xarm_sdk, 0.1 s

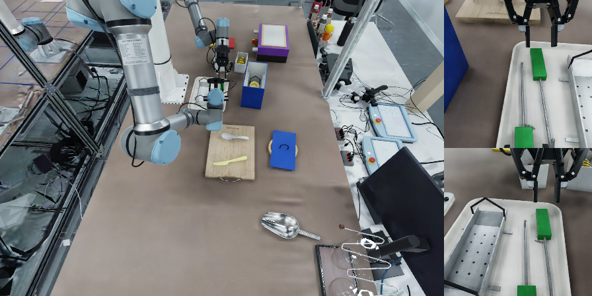R 323 -140 64, -7 70 -71, 100 9 -1, 45. L 346 48 71, 3 -63 -78, -100 -6 1, 36. Camera 419 -1121 994, -3 57 -82, 100 7 1
right.set_servo_cartesian([322.7, -140.5, 64.1, -179.5, -44.8, 94.8])
right.set_gripper_position(438)
left.set_servo_cartesian([345.7, 48.0, 70.8, 179.5, -38.8, -86.4])
left.set_gripper_position(354)

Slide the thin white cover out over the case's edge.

right.set_servo_cartesian([322.9, -175.2, 139.1, -179.6, -44.7, 94.8])
right.set_gripper_position(435)
left.set_servo_cartesian([346.3, 82.6, 144.6, 179.6, -38.7, -86.5])
left.set_gripper_position(355)
